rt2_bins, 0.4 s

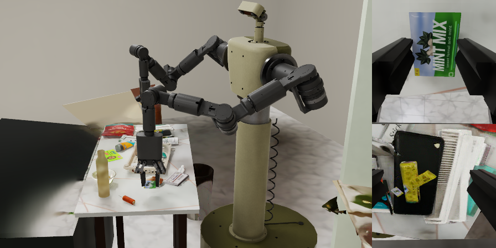R 393 -435 101, -3 -1 -100, -3 -100 1, 78. L 557 210 60, 1 1 -100, -91 41 -1, 41. Camera 952 1674 853, -33 -88 -34, -94 35 0

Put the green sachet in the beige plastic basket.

0 128 128 128 128 128 128 0 125 95 138 113 127 176 136
